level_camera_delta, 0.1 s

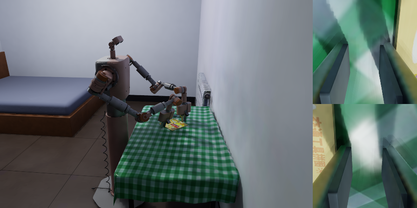R 55 848 1789, -24 95 21, -74 -4 -67, 20. L 240 850 1899, 2 100 0, -81 2 -58, 19. Camera 863, 0 34 94, 100 0 0

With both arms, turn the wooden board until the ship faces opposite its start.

R500499505503505501501 L501501495500505500501
